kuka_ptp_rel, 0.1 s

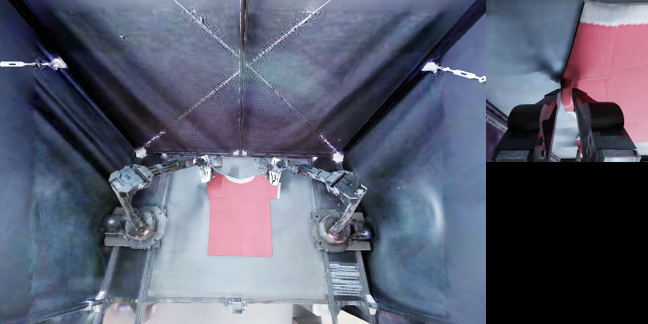R joints -50 15 27 30 33 -63, 286 -148 24, 7 40 -91, -99 17 0, 11. L joints 50 16 26 -29 31 61, 291 148 28, 7 -41 -91, 98 18 0, 9. Camera -172 5 1140, 44 -2 -90, 1 -100 3

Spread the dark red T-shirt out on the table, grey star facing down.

R: PTP_REL {A1 0.02, A2 0.19, A3 -0.11, A4 0.08, A5 -0.07, A6 -0.09}
R: GRIP(0.0)
L: PTP_REL {A1 0.05, A2 0.10, A3 -0.10, A4 -0.04, A5 0.00, A6 0.07}
L: GRIP(0.0)
